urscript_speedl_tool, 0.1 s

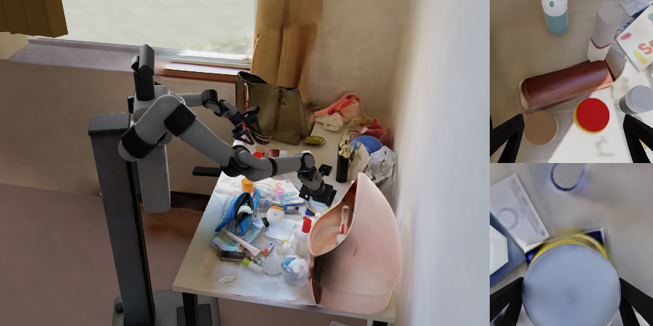R 276 1242 1559, 18 92 36, 89 0 -45, 78. L 44 1169 1899, 69 66 -28, -37 0 -93, 87. Camera 1287, 0 56 83, 100 0 0

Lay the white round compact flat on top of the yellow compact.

speedl(in_tool([0.000, 0.000, 0.000, 0.05, -0.01, 0.03]), a=5) # right
rq_move(0) # right
speedl(in_tool([0.000, 0.000, 0.000, 0.00, 0.00, 0.00]), a=5) # left
rq_move(5) # left
